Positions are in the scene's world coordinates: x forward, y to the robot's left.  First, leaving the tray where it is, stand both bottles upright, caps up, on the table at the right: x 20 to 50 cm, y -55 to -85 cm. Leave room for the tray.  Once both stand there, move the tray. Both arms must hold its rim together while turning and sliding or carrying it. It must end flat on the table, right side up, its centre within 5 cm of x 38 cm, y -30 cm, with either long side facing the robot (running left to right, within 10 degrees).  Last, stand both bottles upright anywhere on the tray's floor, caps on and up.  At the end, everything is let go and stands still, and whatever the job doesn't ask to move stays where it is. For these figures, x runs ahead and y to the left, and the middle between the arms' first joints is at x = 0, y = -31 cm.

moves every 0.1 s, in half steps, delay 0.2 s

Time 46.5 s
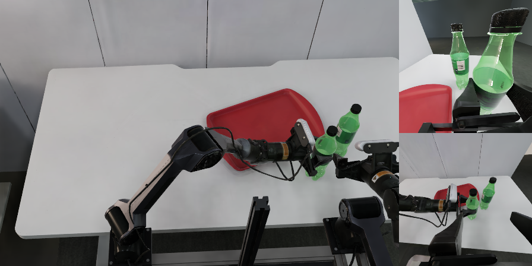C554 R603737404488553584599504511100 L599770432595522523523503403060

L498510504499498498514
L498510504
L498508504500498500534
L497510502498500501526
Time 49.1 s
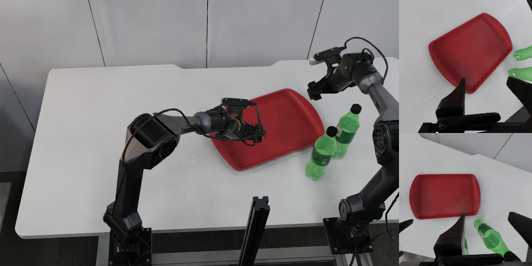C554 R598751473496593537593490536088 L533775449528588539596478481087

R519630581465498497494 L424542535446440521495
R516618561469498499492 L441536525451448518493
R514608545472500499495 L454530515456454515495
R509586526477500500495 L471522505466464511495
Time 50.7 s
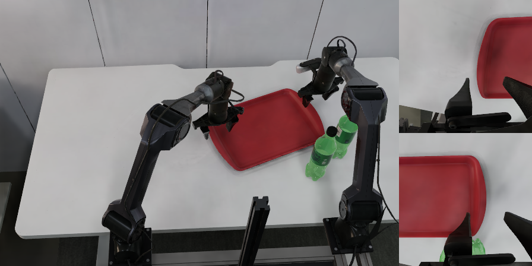C554 R601786492498600507592499539073 L515786457498600500593502538074

hold
R501522504 L503522500
R500542507 L503544500500498497500
R500560510 L504562499
R500566510 L504574499
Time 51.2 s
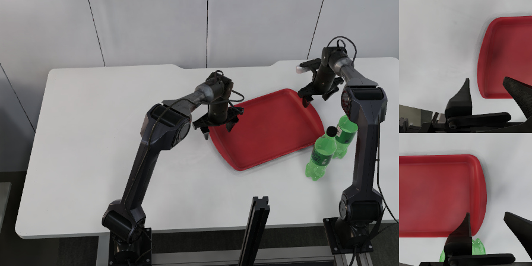C554 R601788492498600506592500539073 L515788457498600499593502538074

R499562508 L503570500
R499556506 L501562502
R499540506 L501544502
R500530503 L501532502
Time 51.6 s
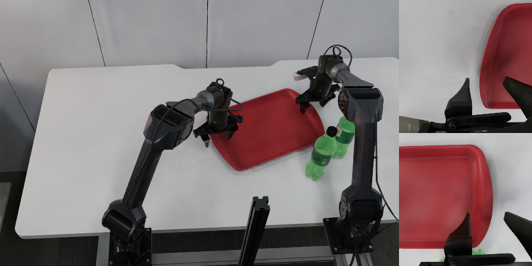C554 R601798493498600505592500539073 L516799457499600499592502538074

R500518503 L500520500
R500512503 L499514498
R500508500 L499510498
R500506500 L499508498
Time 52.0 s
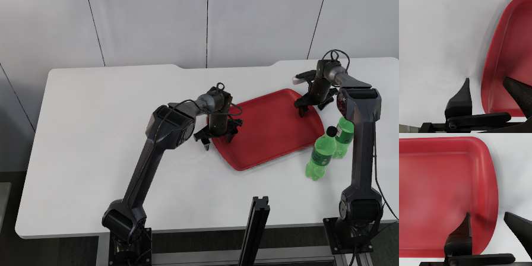C554 R601801493498600506592500539073 L516802457499600500592501538074

R501504502502500499460 L499508498499500498460
R501504502500500500460 L499508498500500497460
R500504500500500500460 L499506498502500499460
R500504500500500500477 L499504498500502500476
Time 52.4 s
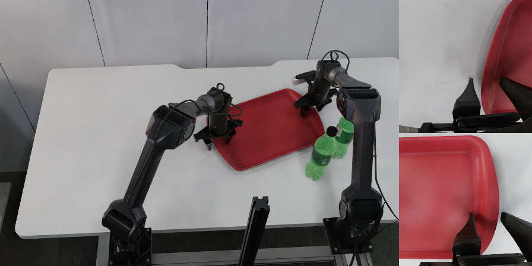C554 R601802493498600506592500539039 L516803457500600499592501539041

R501502502502500499486 L496502498498502501485
R503502500502500499486 L495502496498502501486
R501502502502500499486 L498502497498500501486
hold
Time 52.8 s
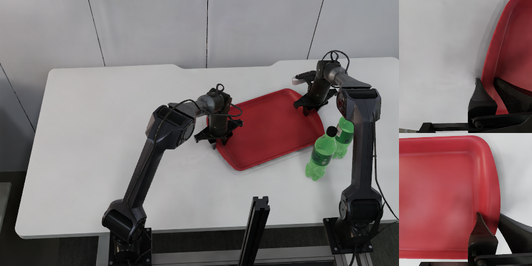C554 R601802493497600506592501539031 L517803457501600500592499539032

L498502497
hold
R496492495500502500490 L492490499500502500490
R489480488498504501490 L486480498
R469474473498510501490 L460474497500508500490
R454468459498514501490 L436468498500512500490
R432468446500520500490 L408470502500518500490
R420470441502524499490 L393476508503522500490
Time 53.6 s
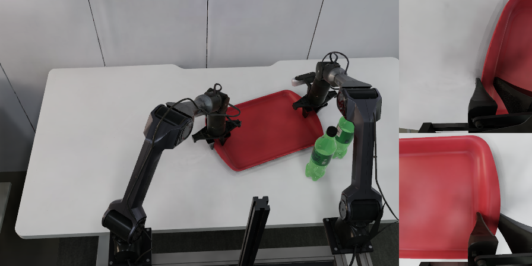C554 R597801488497600504594502534031 L512802456501600499594499535032

R413472435504526499490 L388482512504524499490
R412476434504528499490 L388486512504526499490
R416480436504526499490 L396490511503524500490
R418486439503524498490 L403494511503522500490
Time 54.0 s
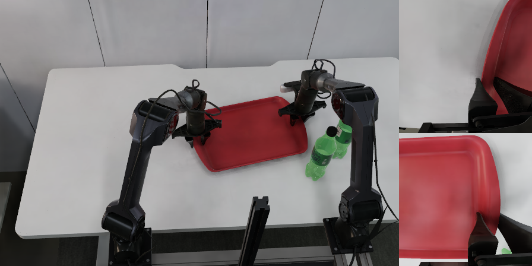C554 R583800477498600504598502521031 L494800456501600499598499521032

R432494451503520498490 L420502508503518500490
R443500461503516498490 L435508507503514500490
R466502475503512498490 L458510504503508500490
R482502486503506498490 L475510504
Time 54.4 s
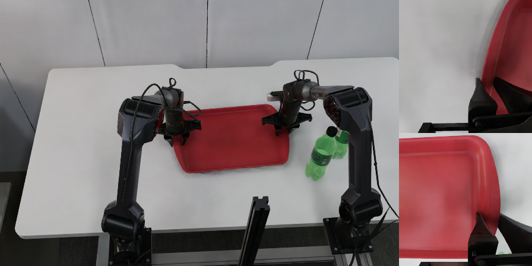C554 R570801467499600505600501509031 L480802458502600499600498509032

R494498495 L491504502501502502490
R499498496 L494504499
L496504498
R500500497 L496504498
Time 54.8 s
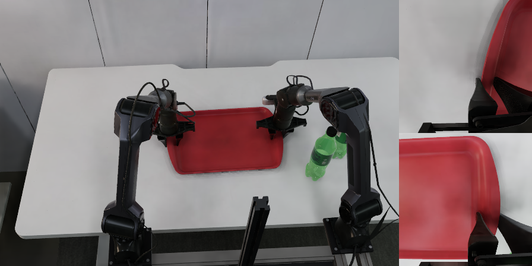C554 R568802466499600507600501507031 L477803458502600500600498507032

R500500497498504497532 L496504498498502501532
R500498497498504497532 L496504498498502501532
R500498497498502497522 L497504500500500500523
R496498495 L499498506503500500505
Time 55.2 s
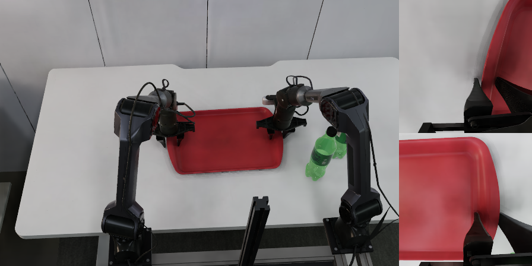C554 R569802466500600508600500506058 L477804457501600499600499507058

R496498495 L500496507
R498498497 L502496506
L502496506
L502496506
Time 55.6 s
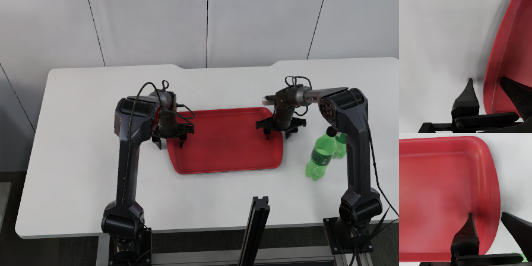C554 R568802466500600507600499506061 L476804457501600499600499507062

L502496506
L502496506
L501496504
L501496504
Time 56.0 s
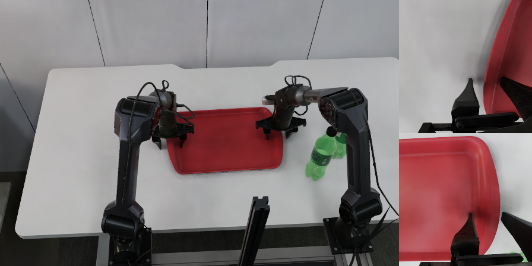C554 R568802466501600507600499506061 L476804457501600499600499507062

L501496504
L501496502
L501496502
hold
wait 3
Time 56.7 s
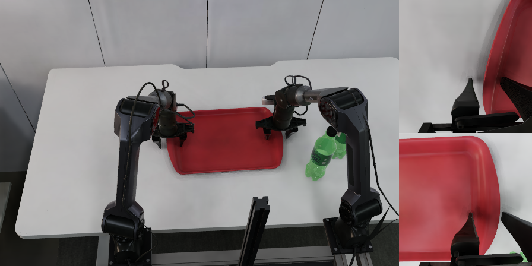C554 R568802466501600507600499506061 L477804457501600499600499507062

R504474499501502502500 L503478500506504498500
R507448500500504503500 L504458499513508498500
R516402501502508506500 L522428489525520496500
R522366503506512508500 L540410477534528495500
R537340499513512510518 L581412461541540491518
R550330492516510511518 L609420452546546488518
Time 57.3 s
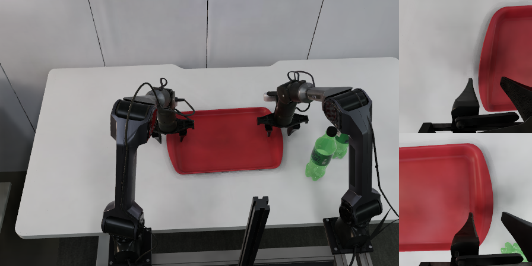C554 R569791465499600507600500503061 L479793457504599512600496500062

R559332472524504509527 L630438446545548486527
R565340456529500508519 L638450443542546483519
R570354430536494505509 L644460441541546481509
R572366413541490504500 L644466441540546480500
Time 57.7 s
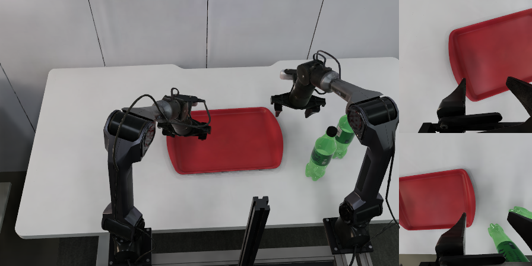C554 R577763463494598519600506499096 L498780450518592534596492473096

R574388396546488501500 L645468440537546477500
R576402389550488500500 L645470440536546475500
R571426386553490500500 L647472439535548473500
R566444385553492500500 L648472437535548471500
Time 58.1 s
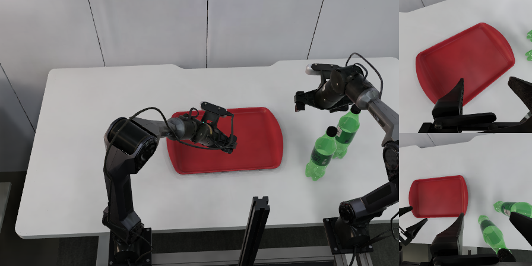C554 R589742446490591541599509505097 L522775441539580546584490446097

R553468384551494501500 L648478437534550469500
R542484383548496504500 L650484436533552470500
R530496391545498503500 L644490441533552470500
R523504397544500502500 L641490448533550470500
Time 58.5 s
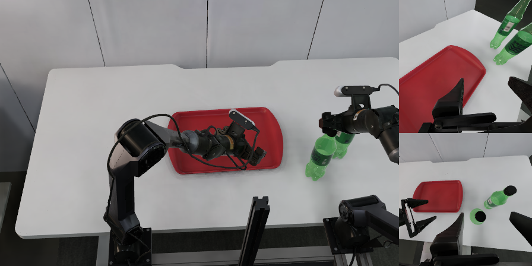C554 R599735425488576564599507510097 L547769432564561546564491424097

R521510411536502501500 L624490461531544471500
R520516424530504500500 L608492470529540473500
R518514444522504499500 L582498483523532477500
R513512458519504498500 L566502488519526483500
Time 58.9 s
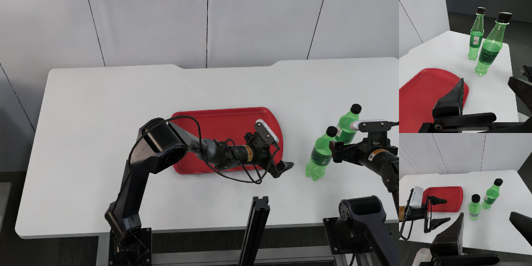C554 R602736409486559580599507512097 L567768426583543537542496409097

R507508477510502497500 L538502491512516489500
R506506491508502497500 L521502494506508495500
R502504499 L508502497
L506504498
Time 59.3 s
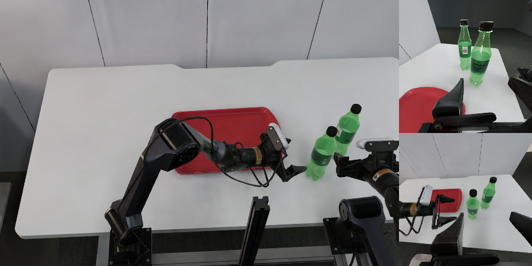C554 R603737404488554584599506511097 L575768425589534530532501405097

L505506496
L506506498
L505504496
L503502498
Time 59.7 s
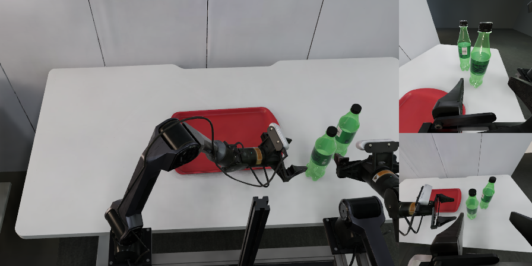C554 R604737404489553584599505510097 L575768425589534530532501405097

hold
hold
hold
hold
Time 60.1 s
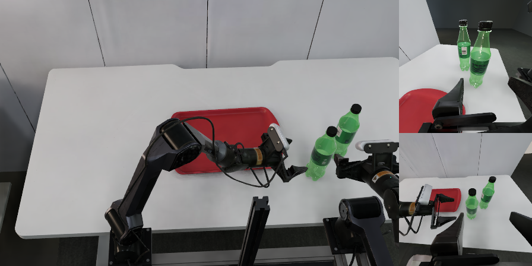C554 R604738404489553584599505511097 L575768425589533530532501405097

hold
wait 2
L525506506
L551514514
L580524522
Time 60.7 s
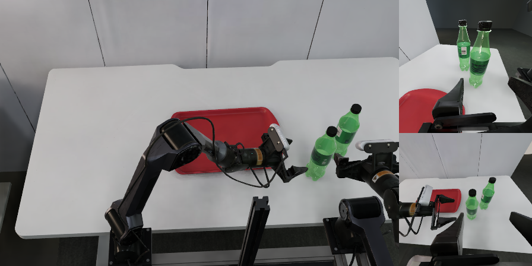C554 R604737404489553584599505511097 L577768425590533530531501405097

L592536528
L585536529496498505500
L572532528495496504500
L549524521495496504500
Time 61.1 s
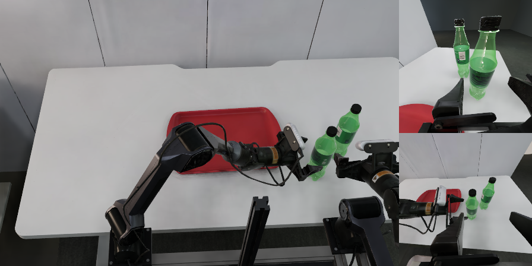C554 R604737404489553584599505511097 L592772429590531529530503405097

L531516514
L513512508
L506508505
L502506503497498502460
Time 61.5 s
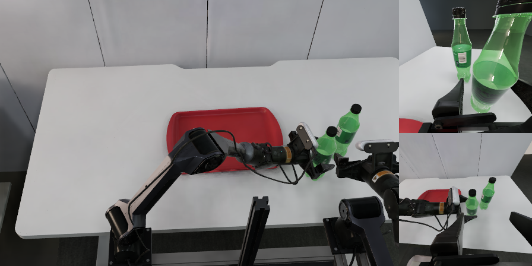C554 R604737404489553584599505511097 L599775432590532530531502405097

L501506504497498502460
L500506503497498502463
L498506501497498502482
L497506502497498502486
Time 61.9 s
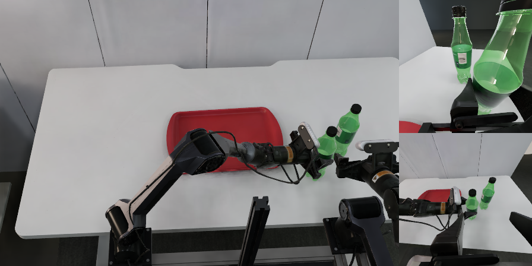C554 R604737404489553584599505511097 L599775432590532530531502405061

L497506502497498502487
L498506501498498504487
L498506501
L497506500
L496506501
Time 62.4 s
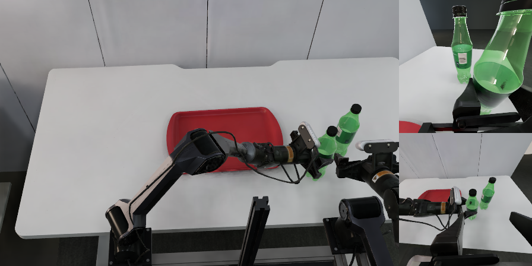C554 R604737404489553584599505511097 L599775432590532530531502405060

L497506500
L497506500
L497504500
L497504500
L497504500
L497504500
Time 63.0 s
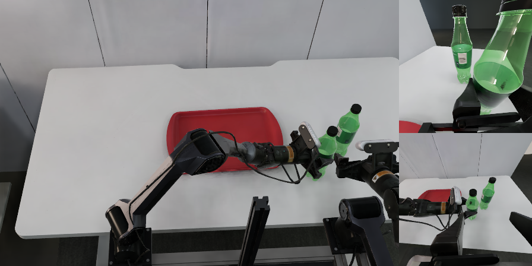C554 R604737404489553584599505511097 L599775432589533530531502405060

L497504500
L484482509498498494490
L472458519496496485490
L439424539494488479490
L415390557495482471490
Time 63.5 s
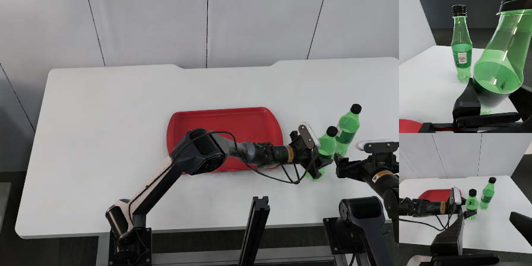C554 R604737404489553584599505511097 L598775432589534530532501405060

L386374574498472471490
L369372582501468472490
L352400583504462479490
L343428584506460485490
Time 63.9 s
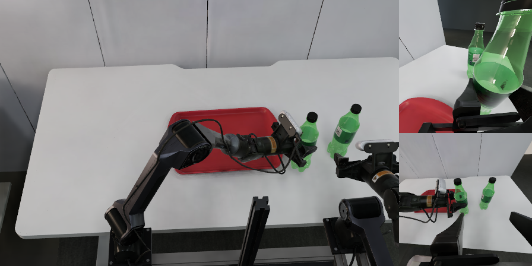C554 R604737404489553584599505511097 L580763441586530541545493411060

L337452583507458492490
L335464583509458496490
L335474580509456498490
L335480580512456499490
